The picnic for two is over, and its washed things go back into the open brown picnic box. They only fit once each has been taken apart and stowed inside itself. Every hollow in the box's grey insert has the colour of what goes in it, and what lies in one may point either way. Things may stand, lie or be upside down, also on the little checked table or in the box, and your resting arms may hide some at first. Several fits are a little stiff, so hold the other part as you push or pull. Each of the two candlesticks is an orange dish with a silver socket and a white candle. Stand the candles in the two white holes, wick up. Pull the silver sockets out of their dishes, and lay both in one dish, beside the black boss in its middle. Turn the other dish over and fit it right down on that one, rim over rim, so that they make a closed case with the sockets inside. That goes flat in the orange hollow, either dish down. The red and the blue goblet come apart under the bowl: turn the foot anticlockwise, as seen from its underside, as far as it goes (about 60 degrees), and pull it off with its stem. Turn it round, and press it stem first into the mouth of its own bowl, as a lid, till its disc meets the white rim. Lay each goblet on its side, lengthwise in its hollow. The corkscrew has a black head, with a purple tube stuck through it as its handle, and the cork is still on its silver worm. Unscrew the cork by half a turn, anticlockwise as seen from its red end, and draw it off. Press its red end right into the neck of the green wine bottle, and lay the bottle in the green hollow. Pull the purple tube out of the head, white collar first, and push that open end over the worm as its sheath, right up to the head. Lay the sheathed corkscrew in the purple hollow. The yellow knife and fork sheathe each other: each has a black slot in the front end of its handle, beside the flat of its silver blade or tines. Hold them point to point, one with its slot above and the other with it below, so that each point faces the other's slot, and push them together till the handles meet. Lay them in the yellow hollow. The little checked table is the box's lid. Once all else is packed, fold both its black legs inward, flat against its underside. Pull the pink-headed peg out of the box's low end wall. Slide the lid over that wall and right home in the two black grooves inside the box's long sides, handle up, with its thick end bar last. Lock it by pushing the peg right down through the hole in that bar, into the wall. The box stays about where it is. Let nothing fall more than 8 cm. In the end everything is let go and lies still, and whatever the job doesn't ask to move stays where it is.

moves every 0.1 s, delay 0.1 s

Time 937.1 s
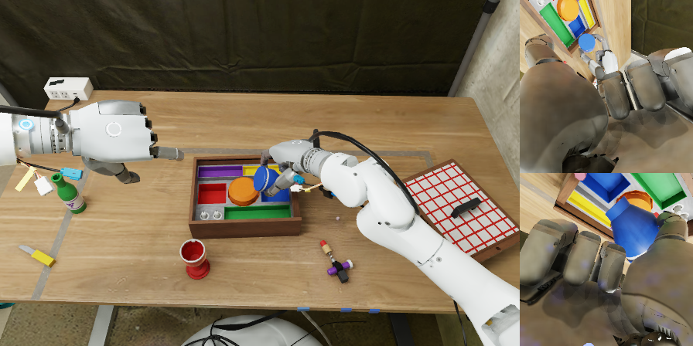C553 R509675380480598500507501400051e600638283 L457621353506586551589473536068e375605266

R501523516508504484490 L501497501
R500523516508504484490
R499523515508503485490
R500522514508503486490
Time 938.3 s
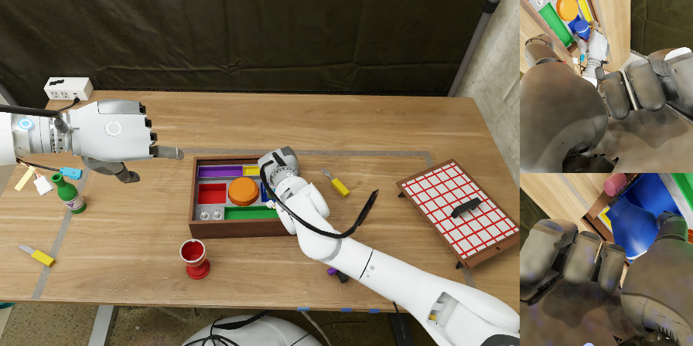C553 R512694393523595522501523403051e585644290 L457621353506586551589472536068e376609268

R498506501
R498506500
R499505501
R499504500
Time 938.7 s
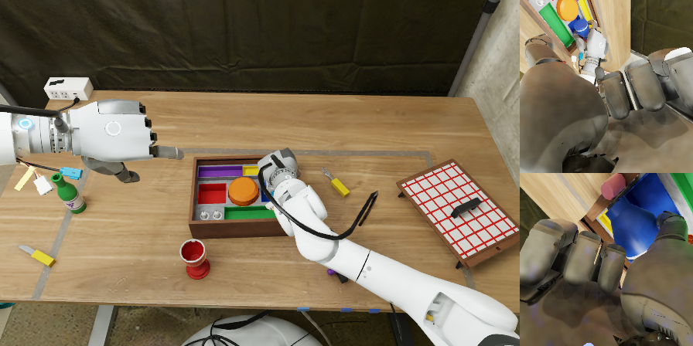C553 R513696393524594523501523403051e584644290 L457621353506586551589472536068e377609268

R498502499
R497500499
R498500500
hold
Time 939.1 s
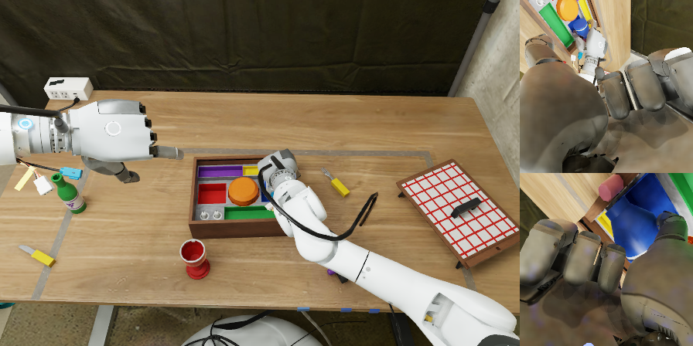C553 R512697393524594523501523403051e584645290 L457621353506586551589472536068e377609268

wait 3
R499503499
R499506499501499501490
R499506498
R502506498
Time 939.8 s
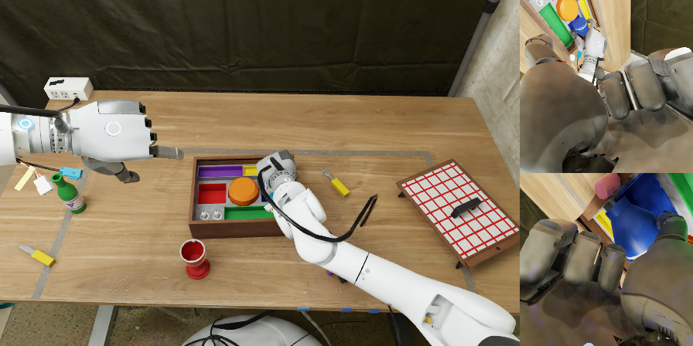C553 R511698393523594524502524403051e583645289 L457621353506586551589472536068e377609268

R503505500
R503503500
R502502500
R501501500500500500514
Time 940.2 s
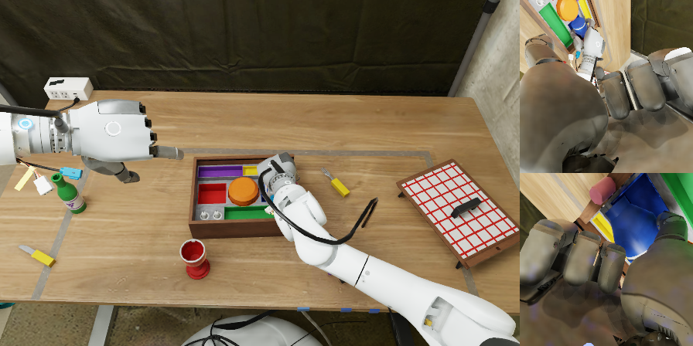C553 R512699393523594524502524403051e583645289 L457621353506586551589472536068e377609268

R501500500500500500508
R501500500500500500508
hold
hold
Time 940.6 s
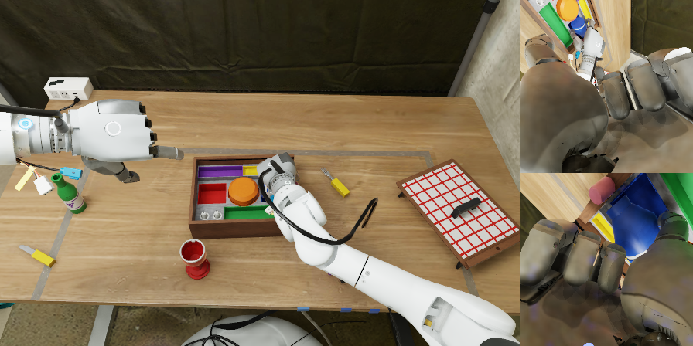C553 R512700393523594524502524403053e583645289 L457621353506586551589472536068e377609268

hold
R501500500500500500508
R500500500500500500508
R500500500500500500505
hold
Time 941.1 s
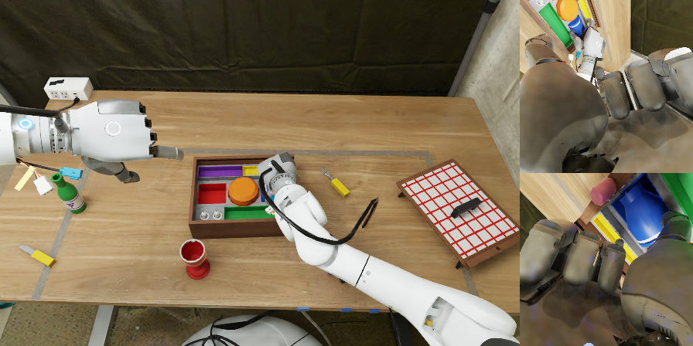C553 R512699393523594524502524403060e584645289 L457621353506586551589472536068e377609268

hold
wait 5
R500496500
R500492500
R500484500
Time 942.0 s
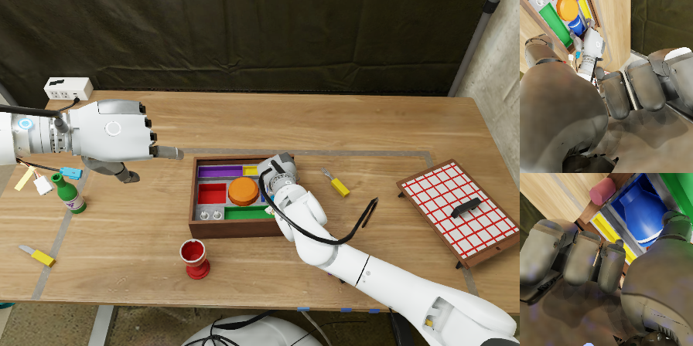C553 R512699392523594524502524403060e584645289 L457621353506586551589472536068e377609268

R501477502
R499475500500500503500
R497477498500500506500
R494479492499499510505
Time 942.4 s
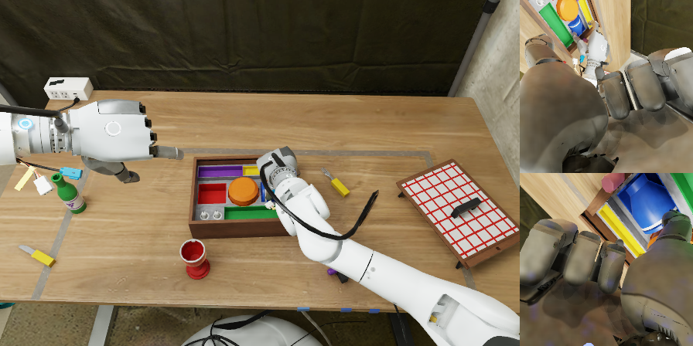C553 R511692392520595523501523403060e586644289 L457621353506586551589472536068e377609268

R491481485498499514505
R489482481498499517500
R488483479498499518500
R489487478497499518500
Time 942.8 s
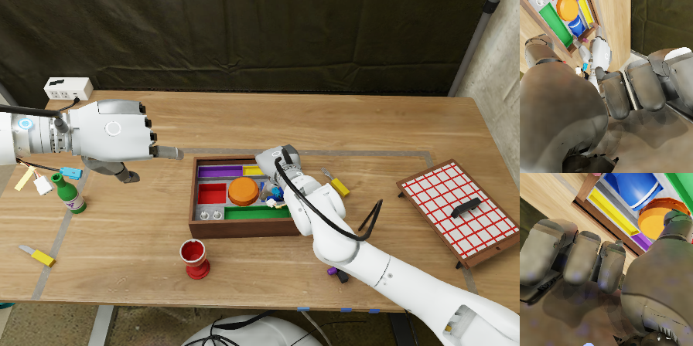C553 R506684386500598521499521402064e590644284 L457621353506586551589472536068e377609268

R489488478497498519500
R489491477497498519506
R490493477497499518506
R489497477496499518506
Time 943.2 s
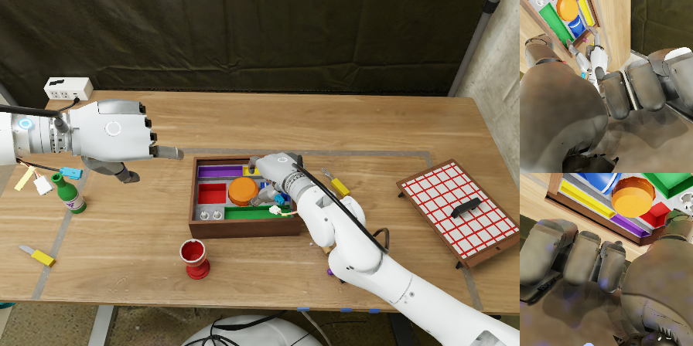C553 R500678377473595517497517401068e595646274 L457621353506586551589472536069e377609268

R488498477496498518500
R489500477497498518500
R489502477497499519500
R490506477496499519500
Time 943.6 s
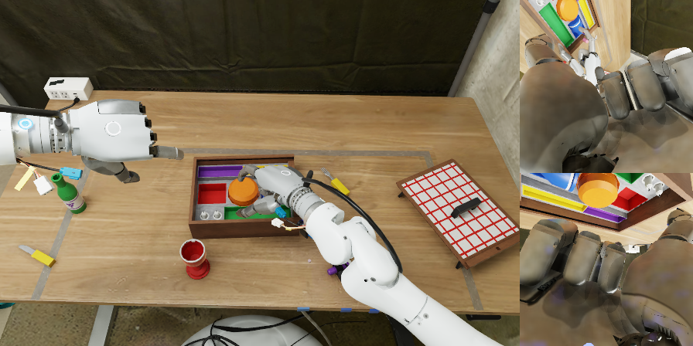C553 R494676368448585512497512401072e597649264 L457621353506586551589472536069e377609268

R490509478495499518500
R489510478496499518505
R487511478496498518505
R487514477495498518500
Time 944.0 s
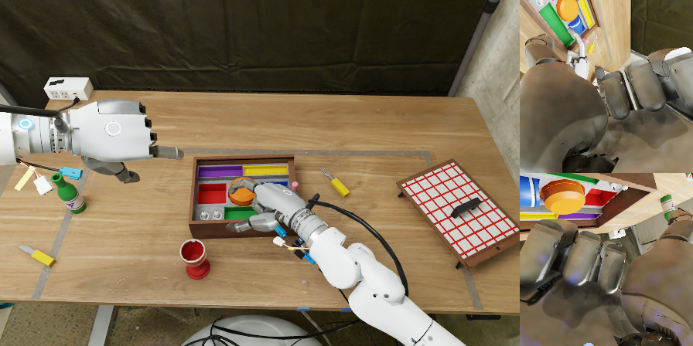C553 R489677360427568507498507400075e596651255 L457621353506586551589472536069e377609268

R488515479496499519500
R487517479496499519500
R487520479495498516500
R491516486497499510500
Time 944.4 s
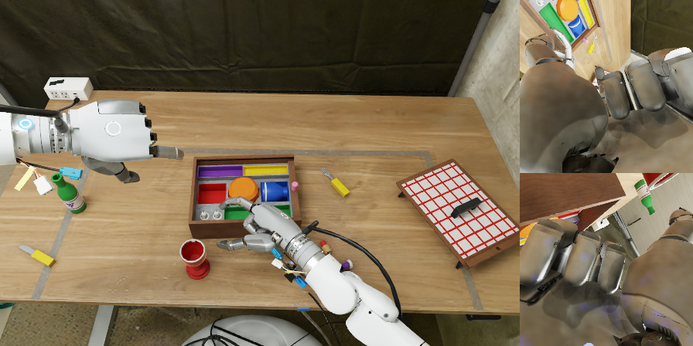C553 R483681351412547502499502400076e592654249 L457621353506586551589472536069e377609268

R493512491498500508500
R493510492498499508500
R493511492498499507500
R495508495499500506500
